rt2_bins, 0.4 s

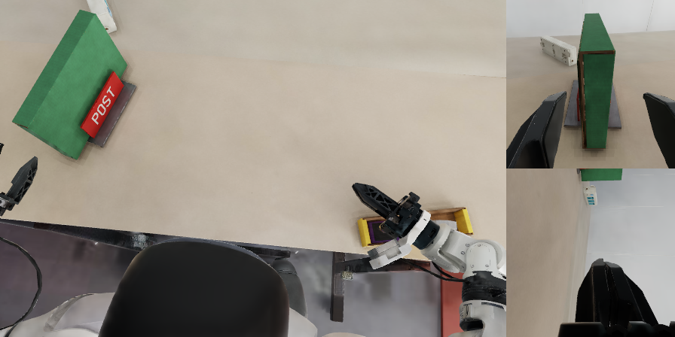R 256 -169 100, 48 87 -9, 5 8 100, 0. L 192 386 144, 98 -17 -8, -17 -99 0, 58. Camera 83 -21 684, 29 6 -96, 19 -98 0

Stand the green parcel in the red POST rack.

0 128 128 128 128 128 128 255 127 128 128 128 128 128 72
